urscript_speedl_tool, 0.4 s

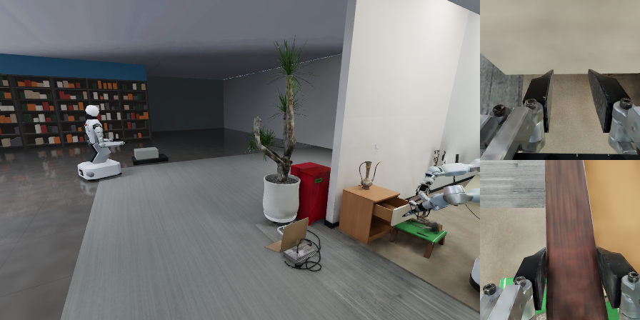R 1592 802 1860, -61 71 -36, -51 0 86, 40. L 1380 900 1714, -31 75 59, 89 0 46, 30. Camera 1271, 0 24 97, 100 0 0

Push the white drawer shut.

speedl(in_tool([-0.152, -0.218, -0.001, 0.02, 0.00, -0.03]), a=5) # right
rq_move(255) # right
speedl(in_tool([0.000, 0.000, 0.000, 0.00, 0.00, 0.00]), a=5) # left
rq_move(180) # left
